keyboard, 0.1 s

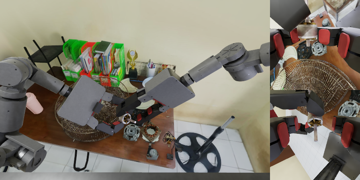R -26 508 351, -69 72 0, 71 69 14, 106. L -55 555 344, 69 73 -1, -47 43 -77, 22. Base. Camera 784, 0 70 72, 100 0 0

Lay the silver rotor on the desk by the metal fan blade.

R> a1 f2 w1 x1 L> x10
